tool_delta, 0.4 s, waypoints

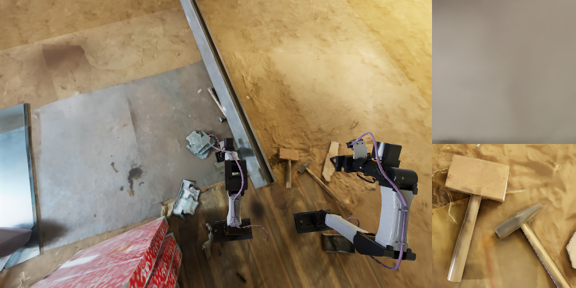R 563 786 179, -4 89 45, 100 0 10, 90. L 58 1191 301, -11 96 26, 94 2 33, 82. Camera 1204, 0 95 30, 100 0 0

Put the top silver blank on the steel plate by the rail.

R500500500 L516499499503506499489
